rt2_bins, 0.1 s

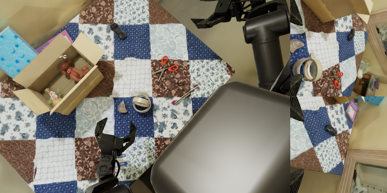R 378 -453 264, 76 28 -58, 35 -94 1, 95. L 287 63 180, 49 -66 -57, -81 -59 -1, 95. Camera 169 33 1015, 12 -12 -98, -71 -70 0

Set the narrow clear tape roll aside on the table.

0 128 128 128 128 128 128 0 123 114 114 129 129 123 0
